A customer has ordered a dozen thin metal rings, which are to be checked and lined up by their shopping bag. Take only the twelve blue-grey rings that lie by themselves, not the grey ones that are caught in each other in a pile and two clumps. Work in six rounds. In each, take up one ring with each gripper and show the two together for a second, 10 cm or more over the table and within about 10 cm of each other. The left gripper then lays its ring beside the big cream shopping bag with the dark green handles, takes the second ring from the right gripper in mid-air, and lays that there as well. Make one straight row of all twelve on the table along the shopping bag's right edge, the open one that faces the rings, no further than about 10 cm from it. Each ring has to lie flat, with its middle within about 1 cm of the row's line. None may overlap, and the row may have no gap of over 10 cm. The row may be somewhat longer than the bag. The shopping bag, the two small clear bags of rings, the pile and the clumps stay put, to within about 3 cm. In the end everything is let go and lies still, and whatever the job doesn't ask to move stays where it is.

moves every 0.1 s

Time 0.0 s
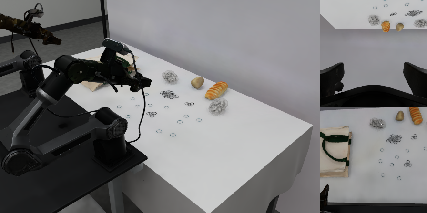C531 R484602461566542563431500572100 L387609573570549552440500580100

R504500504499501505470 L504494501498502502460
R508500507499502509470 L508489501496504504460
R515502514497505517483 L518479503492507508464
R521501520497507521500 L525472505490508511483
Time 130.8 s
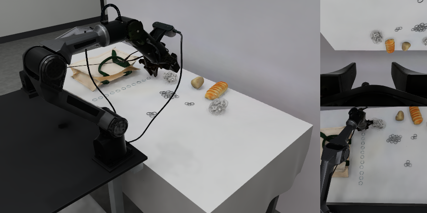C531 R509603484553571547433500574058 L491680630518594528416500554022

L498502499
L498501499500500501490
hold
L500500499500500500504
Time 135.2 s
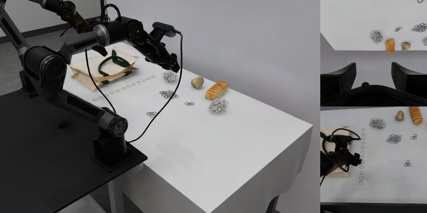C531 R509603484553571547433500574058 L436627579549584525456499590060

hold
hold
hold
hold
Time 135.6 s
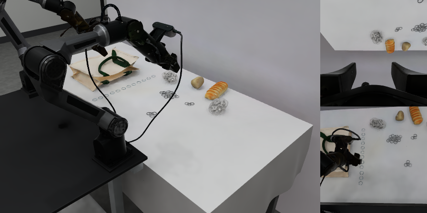C531 R509603484553571547433500574058 L436627579549584525456499590060

done
